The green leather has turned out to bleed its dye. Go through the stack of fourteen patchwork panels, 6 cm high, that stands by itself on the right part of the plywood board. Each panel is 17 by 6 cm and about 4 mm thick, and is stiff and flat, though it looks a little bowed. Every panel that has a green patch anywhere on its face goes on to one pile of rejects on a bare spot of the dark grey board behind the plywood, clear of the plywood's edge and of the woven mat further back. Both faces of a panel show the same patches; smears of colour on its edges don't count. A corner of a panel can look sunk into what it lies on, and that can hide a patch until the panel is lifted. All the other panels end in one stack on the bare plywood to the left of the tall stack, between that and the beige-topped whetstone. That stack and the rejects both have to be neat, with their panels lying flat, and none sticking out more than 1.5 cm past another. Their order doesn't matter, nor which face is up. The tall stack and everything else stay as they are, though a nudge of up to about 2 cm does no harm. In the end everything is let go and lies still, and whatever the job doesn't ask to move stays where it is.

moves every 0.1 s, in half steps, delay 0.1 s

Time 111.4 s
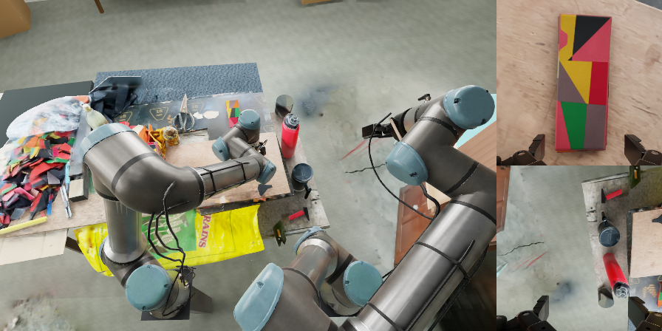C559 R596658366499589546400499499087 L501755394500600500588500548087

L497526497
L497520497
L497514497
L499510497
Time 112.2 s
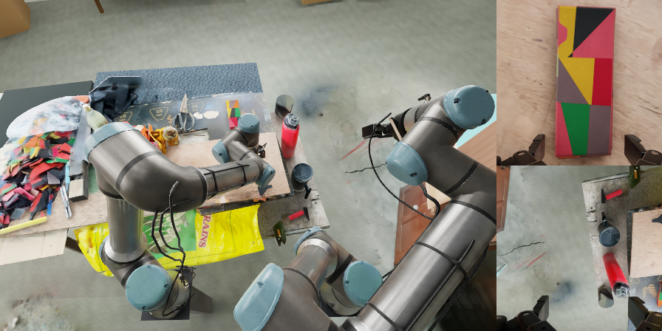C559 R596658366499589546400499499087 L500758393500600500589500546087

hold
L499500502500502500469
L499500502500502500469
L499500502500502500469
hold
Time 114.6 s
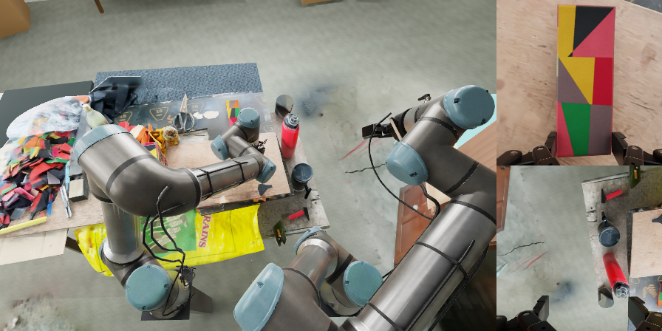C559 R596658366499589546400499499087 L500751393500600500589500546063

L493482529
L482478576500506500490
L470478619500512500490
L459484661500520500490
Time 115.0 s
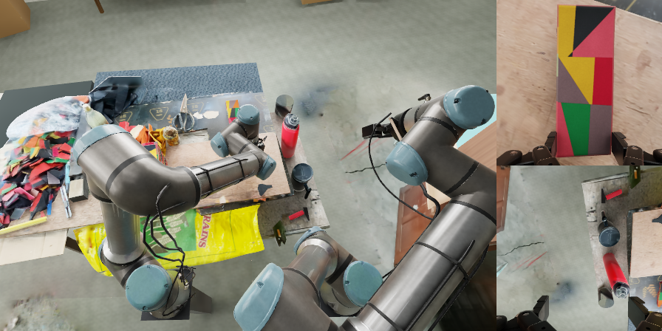C559 R596658366499589546400499499087 L499748399500600500590500545063

L451488692500526500490
L445492709500530500490
L442494721499532502490
L440498725499534502490
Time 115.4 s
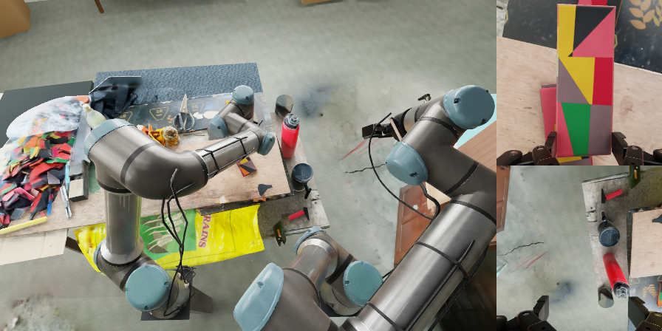C559 R596658366499589546400499499087 L494746422500600500594500535063

L440502726499534502490
L445528703499530502490
L451554679500524500490
L463570629500516500490
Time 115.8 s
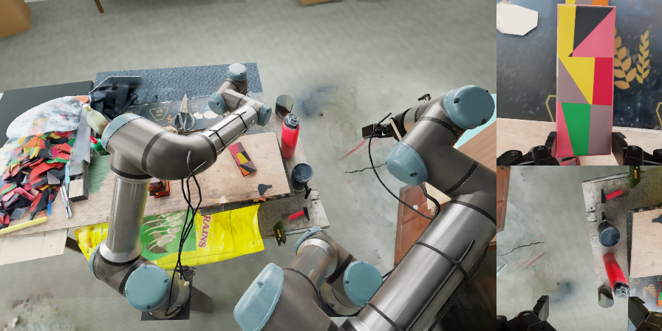C559 R596658366499589546400499499087 L488747448500600500598500522063

L474578586500510500490
L484568549
L490556526
L494538513
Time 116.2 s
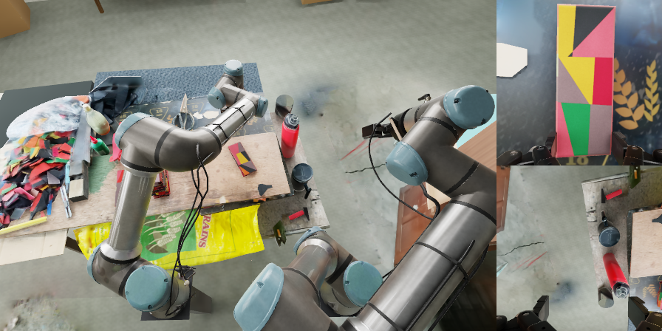C559 R596658366499589546400499499087 L485755458500600500598500518063

L496526507
L497516503
L497512501
L497508501
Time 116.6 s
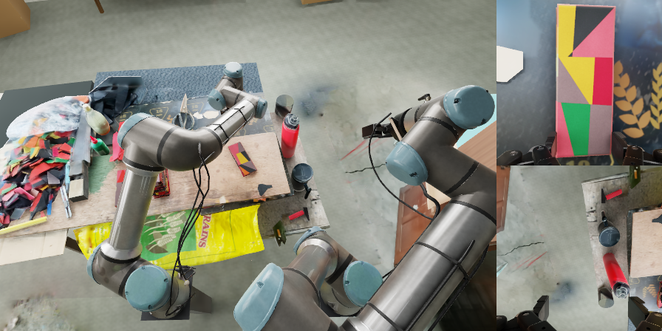C559 R596658366499589546400499499087 L485757459500600500598500518063

L497508501
L498506499
L500504500
hold
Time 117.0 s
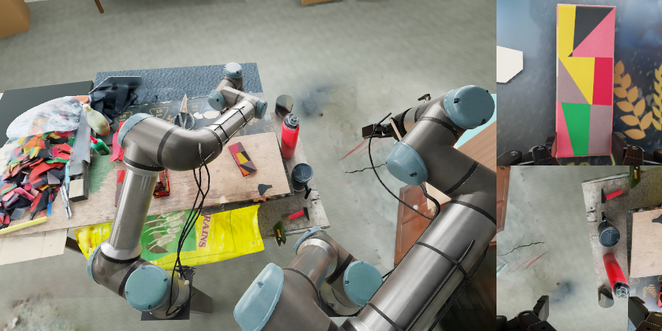C559 R596658366499589546400499499087 L485758459500600500598500518063

hold
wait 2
L500498500500500500524
L500496500500500500524
L502478494500500500524
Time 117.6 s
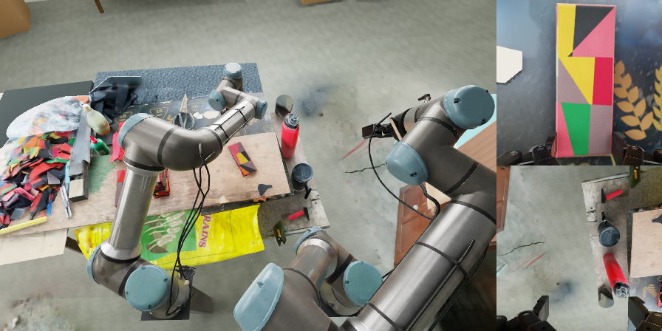C559 R596658366499589546400499499087 L485758459500600500598500518063

L502462488500500500524
L515444440500492500524
L527432395500484500507
L540444343500476500500
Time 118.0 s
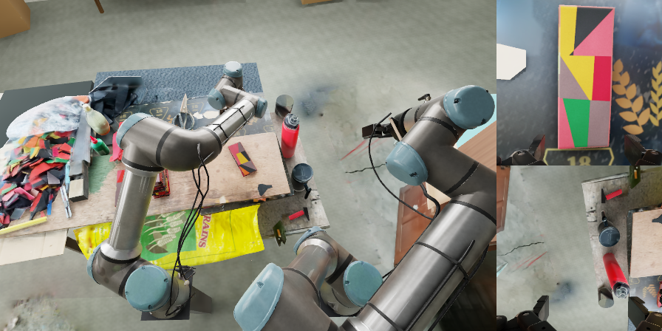C559 R596658366499589546400499499087 L485754455500600500598500519087

L550456306500470500500
L553470282500466500500
L556480268500462500500
L558488262500462500500
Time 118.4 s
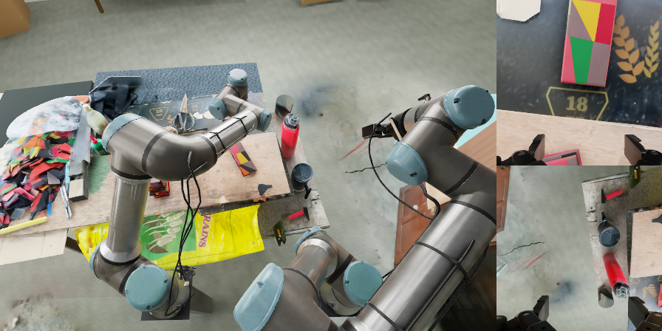C559 R596658366499589546400499499087 L491749432500600499595501532087

L556492260500462500500
L550508287501470498500
L542522318501480498500
L530534369501488498500
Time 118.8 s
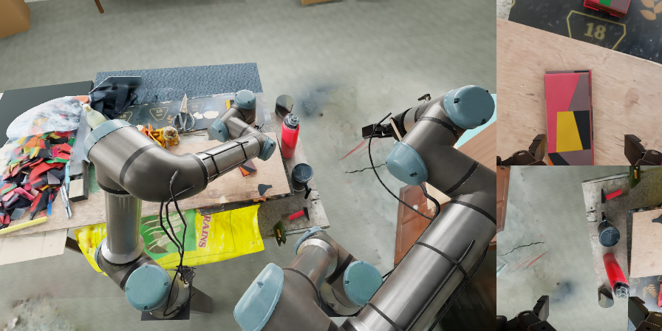C559 R596658366499589546400499499087 L498749405500600499589501545087

L521540410500494500500
L513534447
L508528469
L505518485
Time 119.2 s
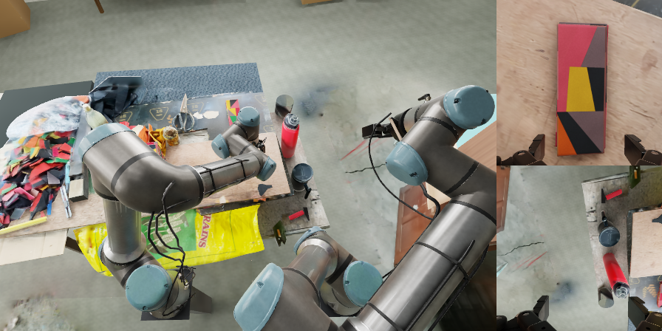C559 R596658366499589546400499499087 L500753395500600499588501547087

L502512492
L501508496
L501506498
L501504498
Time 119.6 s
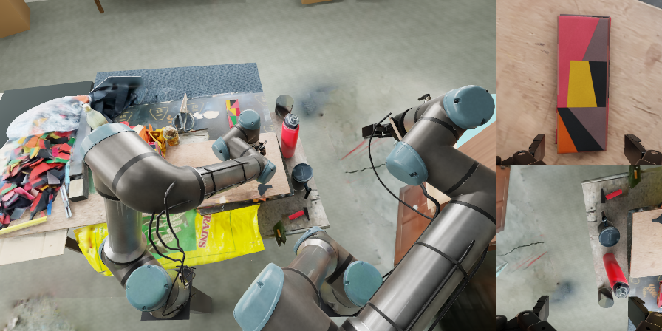C559 R596658366499589546400499499087 L501754394500600499588501547087

hold
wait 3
L500510500
L499522497
L499526497
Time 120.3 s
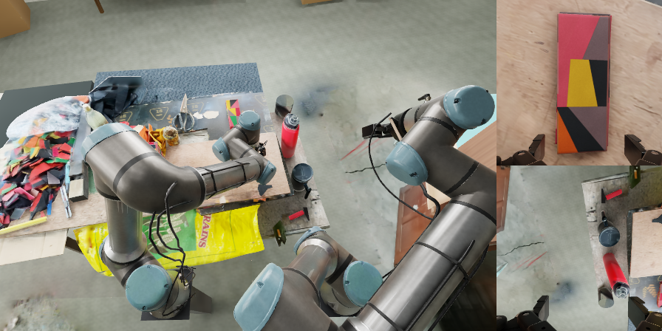C559 R596658366499589546400499499087 L501755394500600499588501547087

L499526497
L501520498
L500514500
L500508500
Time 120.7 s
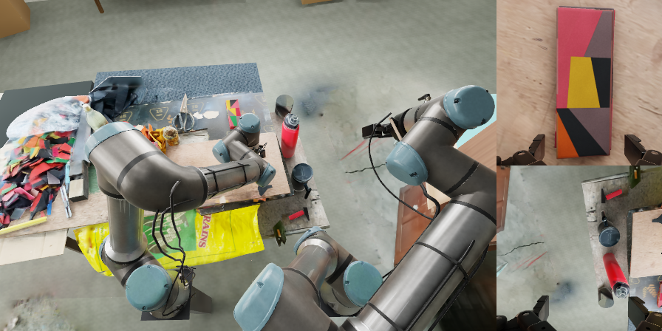C559 R596658366499589546400499499087 L501758393500600499588501547087

L500504500
hold
hold
hold
L499500502500500500469
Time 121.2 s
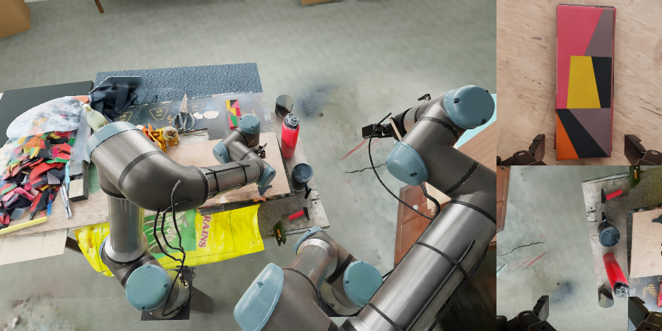C559 R596658366499589546400499499087 L501759393500600499588501547087

L499500502500500500469
L499500502500500500469
hold
L500498500500500500479
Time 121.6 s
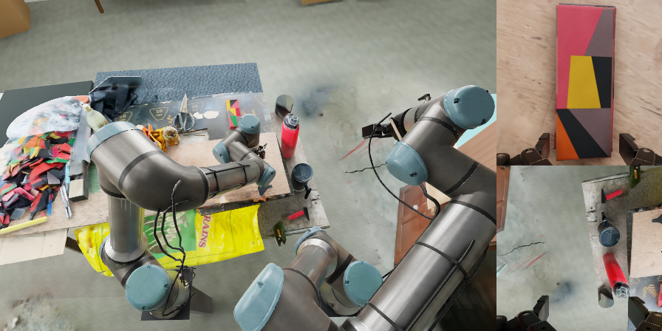C559 R596658366499589546400499499087 L501759393500600499588501547063

L500498500500500500494
L500486500500500500494
L500474500500500500494
L500456500
L502442501
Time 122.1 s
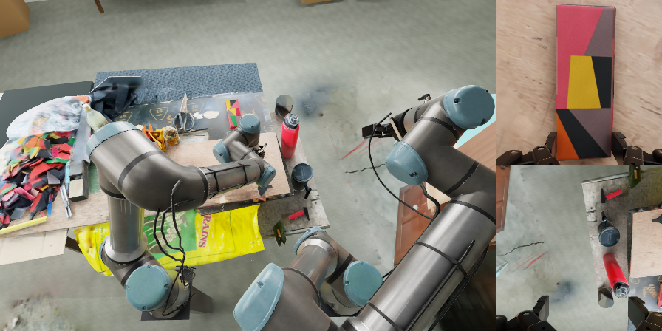C559 R596658366499589546400499499087 L501757393499600499588501547063

L500446500
L500454500
L500468500
L500480500
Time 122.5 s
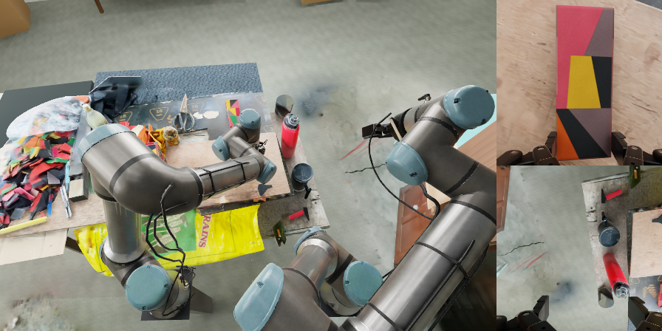C559 R596658366499589546400499499087 L501752393499600499588501547063

L500488500
L500492500
L500496500
hold
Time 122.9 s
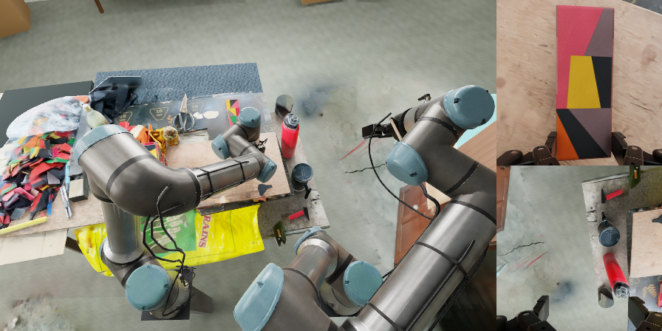C559 R596658366499589546400499499087 L501750393499600499588501547063

hold
hold
hold
L489486496500500500467
L477468495
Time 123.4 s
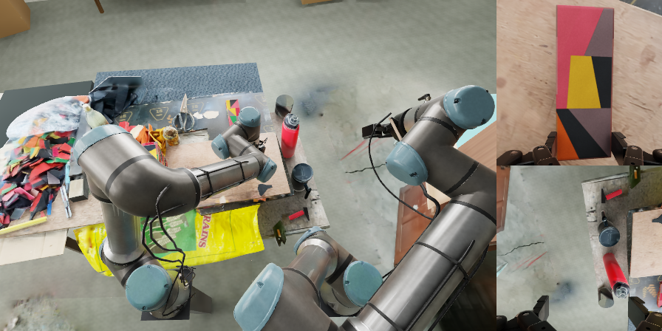C559 R596658366499589546400499499087 L501750393500600499588501547063

L431442480
L389420466
L349402453500506500490
L322392447500510500490
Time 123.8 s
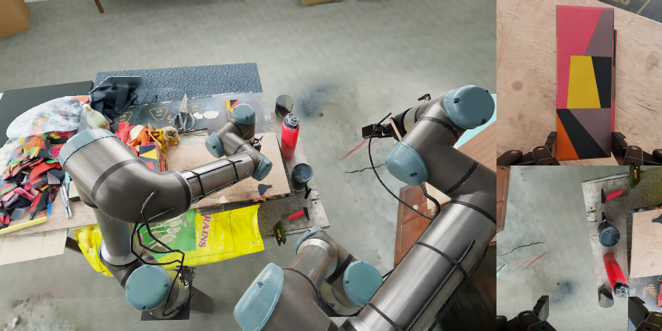C559 R596658366499589546400499499087 L492742391500600500588500547063

L305388441500512500490
L295386438500514500490
L292386435500514500490
L290386434500516500490
